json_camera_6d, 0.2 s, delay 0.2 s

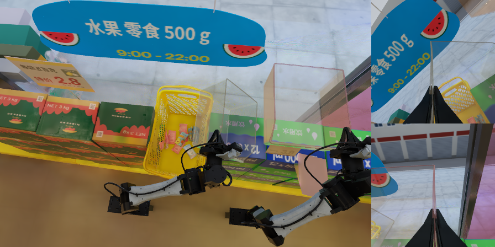R 533 26 789, 9 -92 37, 99 11 1, 3. L 117 37 891, 14 -92 37, 72 35 60, 3. Camera 1408, -1 -35 -94
{"right": {"position": [0.533, 0.026, 0.789], "rotation": [0.052, -0.367, -0.929, 0.994, 0.106, 0.014], "gripper": 0.003}, "left": {"position": [0.117, 0.037, 0.891], "rotation": [0.682, -0.181, -0.709, 0.718, 0.351, 0.601], "gripper": 0.003}}

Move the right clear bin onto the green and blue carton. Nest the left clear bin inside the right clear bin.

{"right": {"position": [0.533, 0.026, 0.789], "rotation": [0.052, -0.366, -0.929, 0.994, 0.106, 0.014], "gripper": 0.000}, "left": {"position": [0.141, 0.053, 0.971], "rotation": [0.199, -0.324, -0.925, 0.967, 0.219, 0.132], "gripper": 0.000}}
